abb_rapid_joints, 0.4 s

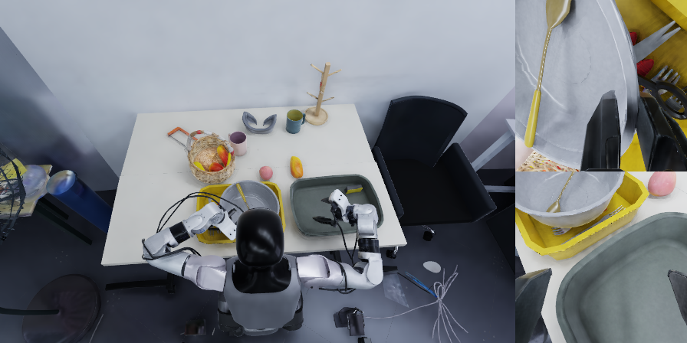R joints -4 -65 -28 -7 38 37 78, 243 -224 149, 39 77 -51, 84 -52 -14, 82. L joints -54 79 -41 -40 9 10 -73, 231 113 101, 24 -24 -94, -58 74 -34, 10. Camera -191 19 1071, 55 -2 -83, -4 -100 0
T_ROB_R: MoveAbsJ [-3.8,-65.4,-27.5,-7.1,38.0,37.3,78.0], vmax, fine, tool0;
T_ROB_R: g_MoveTo 81.8;
T_ROB_L: MoveAbsJ [-54.4,79.2,-41.0,-40.2,8.8,9.9,-73.3], vmax, fine, tool0;
T_ROB_L: g_MoveTo 10.3;

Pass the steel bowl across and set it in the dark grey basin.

T_ROB_R: MoveAbsJ [-6.1,-68.9,-25.0,-10.2,29.8,22.6,80.6], vmax, fine, tool0;
T_ROB_R: g_MoveTo 74.8;
T_ROB_L: MoveAbsJ [-63.6,73.5,-38.8,-28.0,1.5,-6.6,-79.1], vmax, fine, tool0;
T_ROB_L: g_MoveTo 0.0;
